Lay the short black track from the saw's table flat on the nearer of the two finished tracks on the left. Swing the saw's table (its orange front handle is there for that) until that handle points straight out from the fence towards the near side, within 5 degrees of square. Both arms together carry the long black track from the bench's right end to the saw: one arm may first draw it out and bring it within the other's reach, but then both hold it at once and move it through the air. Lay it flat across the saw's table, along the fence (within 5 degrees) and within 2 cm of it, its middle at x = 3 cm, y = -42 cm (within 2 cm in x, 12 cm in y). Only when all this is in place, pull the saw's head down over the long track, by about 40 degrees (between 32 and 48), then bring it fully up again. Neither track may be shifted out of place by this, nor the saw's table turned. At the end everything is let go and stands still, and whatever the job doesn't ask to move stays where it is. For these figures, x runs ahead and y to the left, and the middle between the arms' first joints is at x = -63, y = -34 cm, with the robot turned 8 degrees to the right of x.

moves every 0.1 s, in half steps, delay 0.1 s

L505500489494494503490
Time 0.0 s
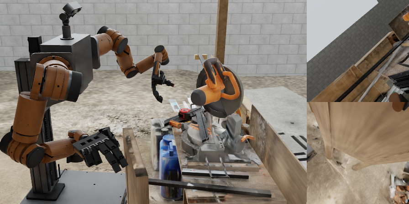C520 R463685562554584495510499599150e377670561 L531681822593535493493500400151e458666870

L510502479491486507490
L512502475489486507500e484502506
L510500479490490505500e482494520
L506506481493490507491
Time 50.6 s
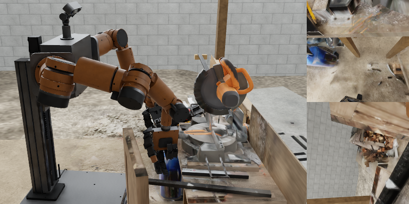C520 R508711610495535406446420473073e488595579 L514717700509599510574500432025e458673813

R502516496496496500500 L500502498
R502516496496496502500 L500502498
R500514496496496502500 L500500498
R500512498e500504516 L500500498
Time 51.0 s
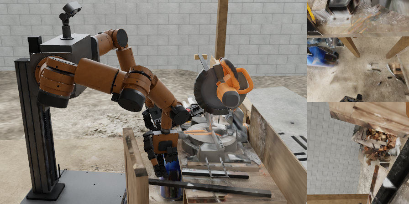C520 R508714609498532405448419474073e488598582 L514717699509599510574500432025e458673812

R500512498496498500500 L502502498
R499510494
R500508498498498500500 L500500498
R502508498
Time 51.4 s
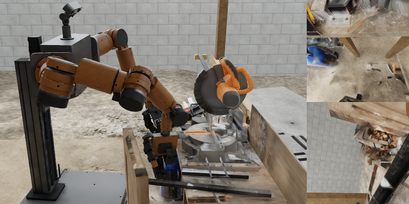C520 R508717608500530404449418475073e487599585 L514717699509599510574500432025e458673812

R502508498498498500500
R500506498
R500506498498498500500 L500502500
R500506498 L500502498
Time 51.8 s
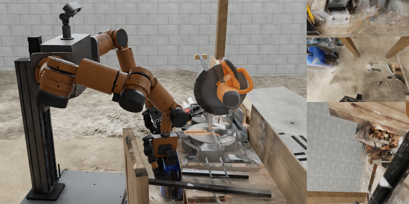C520 R508718608501528404449418475073e487601586 L514717699509599510574500432025e458673811

R500504498498498502500
R500504498
R500504500
R500504500
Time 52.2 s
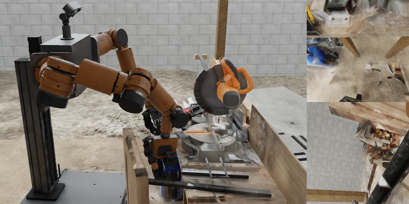C520 R508719607502527404450417476073e487602587 L514717698509599510574500432025e458673811

R500504500500498500500
R500504498 L500500500
R500506498498498500500 L500500498
R500506500
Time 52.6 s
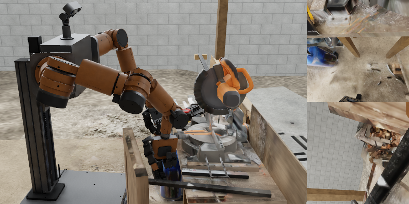C520 R508720607503527404450417475073e487603587 L514717698509599510574500432025e458673811

R500504500
R502504498
hold
hold
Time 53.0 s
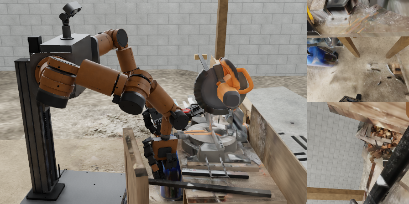C520 R508721607503526404450417476073e487604588 L514717698509599510574500432025e458673811

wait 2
R499504492 L501494508
R500508484 L500484516
R502508480 L500482520
R502508480 L502482520
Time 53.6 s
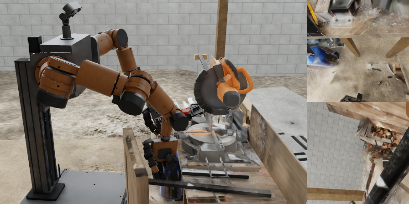C520 R509722605503527404451417475073e487604586 L513715700509599510574500432026e459673814

R502508480 L502482520
R501506488 L501490514
R500504484 L503488506492496499509
R502504476 L504478504484490498509
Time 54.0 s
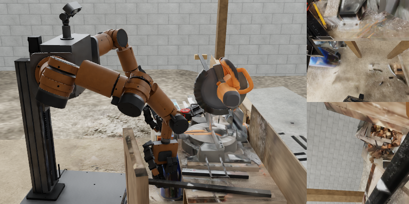C520 R509723601503527404451417475073e488605584 L514711704509599509574499433029e460674818

R501506472 L502478504482488500500
R500504482 L498490502490492501500
R500502484 L500488502490492501508
R502502476 L506476501482488500508
